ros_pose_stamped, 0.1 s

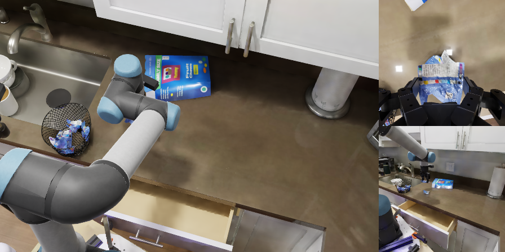R 459 248 146, 0 0 -100, 2 -100 0, 67. Camera -84 -296 1371, 43 27 -86, 53 -85 0
pose: {position: {x: 0.4594, y: 0.2485, z: 0.1459}, orientation: {x: -1.000, y: -0.010, z: 0.002, w: 0.002}}
gripper: {position: 0.0673}

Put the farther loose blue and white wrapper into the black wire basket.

pose: {position: {x: 0.4061, y: 0.3585, z: 0.1537}, orientation: {x: -0.990, y: -0.140, z: 0.003, w: 0.002}}
gripper: {position: 0.0574}
